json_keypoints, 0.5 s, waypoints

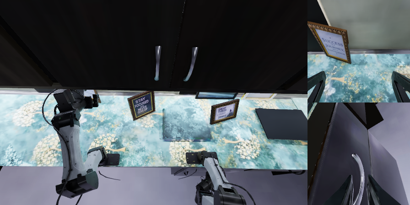R -99 -419 109, 37 -81 -46, -76 1 -64, 24. L 276 351 496, 84 -1 -54, -2 -100 -1, 98. Camera -158 13 1112, 53 -3 -85, -2 -100 2
{"right": {"points": [-143.4, -322.8, 164.2, -81.8, -419.8, 123.1, -115.4, -419.2, 94.8]}, "left": {"points": [175.0, 352.7, 560.1, 275.0, 292.2, 495.1, 277.5, 410.4, 496.5]}}

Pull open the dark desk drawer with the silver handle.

{"right": {"points": [-128.9, -329.5, 141.2, -68.5, -427.4, 100.4, -102.8, -426.7, 72.1]}, "left": {"points": [175.0, 352.7, 560.2, 275.0, 292.2, 495.2, 277.6, 410.4, 496.6]}}
